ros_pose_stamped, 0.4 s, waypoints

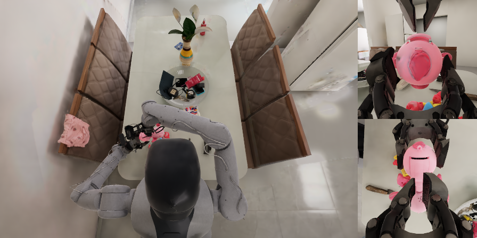R 350 166 281, -10 27 -96, 94 33 -1, 11. L 347 180 226, 31 -80 52, -93 -36 0, 67. Camera 44 -36 1237, 38 1 -93, 0 -100 -1
right_pose: {position: {x: 0.3502, y: 0.1662, z: 0.2812}, orientation: {x: -0.571, y: -0.808, z: -0.080, w: 0.121}}
right_gripper: {position: 0.0107}
left_pose: {position: {x: 0.3469, y: 0.1798, z: 0.2258}, orientation: {x: 0.406, y: -0.279, z: 0.719, w: 0.490}}
left_gripper: {position: 0.0675}

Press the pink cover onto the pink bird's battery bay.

right_pose: {position: {x: 0.3498, y: 0.1672, z: 0.2724}, orientation: {x: -0.571, y: -0.808, z: -0.079, w: 0.117}}
right_gripper: {position: 0.0098}
left_pose: {position: {x: 0.3470, y: 0.1800, z: 0.2254}, orientation: {x: 0.407, y: -0.279, z: 0.719, w: 0.490}}
left_gripper: {position: 0.0268}
